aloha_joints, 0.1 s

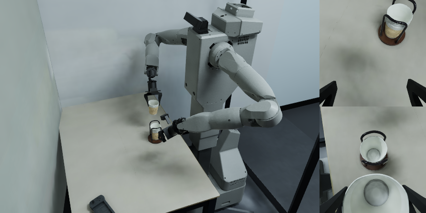R joints -54 -61 82 131 -52 -49 12, 373 -49 220, 12 56 -82, 97 -22 -1, 70. L joints 36 85 -67 -123 45 19 29, 405 242 196, 22 -63 -75, -95 -32 0, 89. Camera 909 1486 1315, -29 -77 -56, -94 35 0
[0.628, 1.492, -1.173, -2.142, 0.788, 0.337, 0.502, 0.98, -0.948, -1.066, 1.424, 2.284, -0.913, -0.854, 0.205, 0.78]

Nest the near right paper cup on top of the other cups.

[0.628, 1.492, -1.173, -2.142, 0.788, 0.337, 0.502, 1.00, -0.962, -0.961, 1.429, 2.248, -0.982, -0.897, 0.132, 0.75]
